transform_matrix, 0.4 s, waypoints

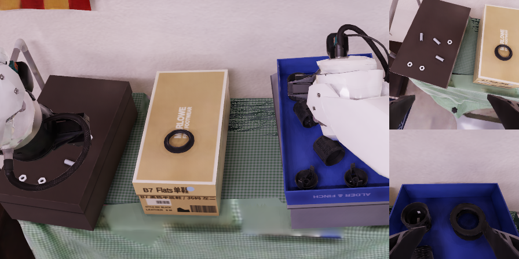R 700 -42 176, 73 4 -68, 5 -100 -1, 69. L 477 354 300, 43 7 -90, 17 -99 0, 88. Camera -2 3 957, 61 18 -78, 11 -98 -14
right matrix: 0.684 0.048 0.728 0.700 0.027 -0.999 0.040 -0.042 0.729 -0.008 -0.685 0.176; gripper: 0.069
left matrix: 0.888 0.168 0.429 0.477 0.151 -0.986 0.074 0.354 0.435 -0.001 -0.900 0.300; gripper: 0.088

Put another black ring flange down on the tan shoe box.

right matrix: 0.680 -0.006 0.733 0.709 -0.005 -1.000 -0.003 -0.064 0.733 -0.002 -0.680 0.164; gripper: 0.068
left matrix: 0.888 0.168 0.428 0.477 0.151 -0.986 0.074 0.354 0.434 -0.001 -0.901 0.300
